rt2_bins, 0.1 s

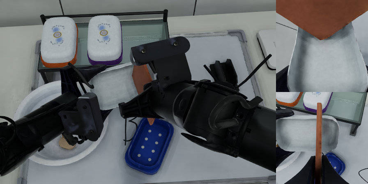R 292 -25 255, 61 25 -75, 30 -95 -7, 6. L 342 64 192, 68 -64 -36, -55 -13 -82, 77. Camera 2 7 729, 52 -2 -85, -5 -100 -1

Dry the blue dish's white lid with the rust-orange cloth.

0 126 137 128 131 129 132 255 128 128 128 128 128 128 86
